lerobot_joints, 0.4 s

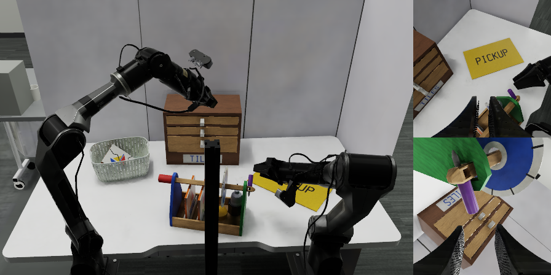R joints -8 61 -11 -84 -52 -78, 219 -166 192, 60 71 -37, -26 61 75, 30. L joints -55 82 -99 -2 63 11, 237 -17 416, 40 -62 -68, -86 -51 -4, 9. Camera -657 28 870, 84 -3 -54, -4 -100 0
{"right_j1.pos": -8.3, "right_j2.pos": 60.9, "right_j3.pos": -11.0, "right_j4.pos": -84.1, "right_j5.pos": -52.1, "right_j6.pos": -78.4, "right_grip.pos": 30, "left_j1.pos": -54.9, "left_j2.pos": 82.4, "left_j3.pos": -99.0, "left_j4.pos": -1.5, "left_j5.pos": 62.5, "left_j6.pos": 11.2, "left_grip.pos": 9}

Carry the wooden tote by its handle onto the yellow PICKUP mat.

{"right_j1.pos": 11.9, "right_j2.pos": 53.7, "right_j3.pos": -15.5, "right_j4.pos": -73.0, "right_j5.pos": -28.8, "right_j6.pos": -52.3, "right_grip.pos": 30, "left_j1.pos": -54.7, "left_j2.pos": 81.9, "left_j3.pos": -98.9, "left_j4.pos": -1.5, "left_j5.pos": 62.8, "left_j6.pos": 11.1, "left_grip.pos": 9}
